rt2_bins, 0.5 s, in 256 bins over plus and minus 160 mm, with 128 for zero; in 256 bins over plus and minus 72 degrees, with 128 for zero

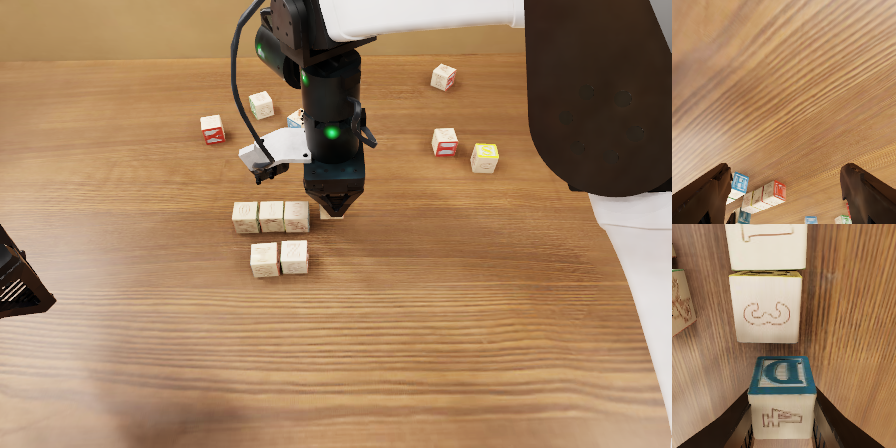R 366 4 38, -1 -2 -100, 100 0 -1, 29. L 215 292 110, 16 -19 -97, 70 71 -2, 62. Camera 10 9 442, 62 -1 -79, -2 -100 -1

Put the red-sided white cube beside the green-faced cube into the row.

0 127 132 123 128 128 128 205 128 128 128 128 128 128 81
